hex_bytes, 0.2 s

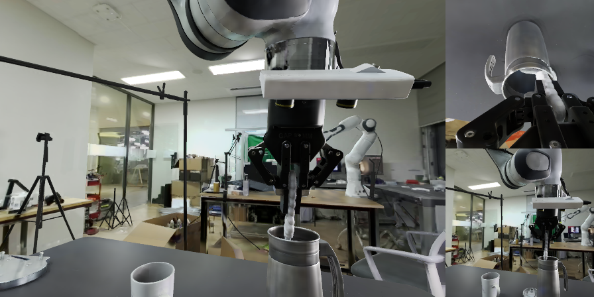R 101 57 315, 0 97 22, -100 -1 7, 13. Camera 344, 0 -8 100, 100 -1 0

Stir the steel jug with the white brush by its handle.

78984A79583288D7F2FF8
